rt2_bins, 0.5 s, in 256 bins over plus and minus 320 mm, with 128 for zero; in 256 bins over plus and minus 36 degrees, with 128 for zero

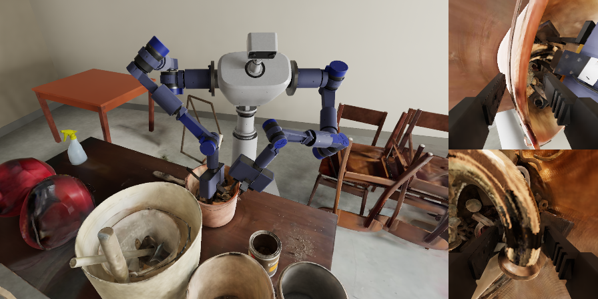R 576 -197 102, 16 -3 -99, 90 -40 16, 43. L 586 -95 174, -12 -48 -87, -21 -85 49, 35. Base. Camera 1305 -163 862, -83 2 -56, 2 100 0

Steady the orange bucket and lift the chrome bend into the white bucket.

0 128 128 126 128 128 128 119 128 127 127 128 128 128 148 128 128 128
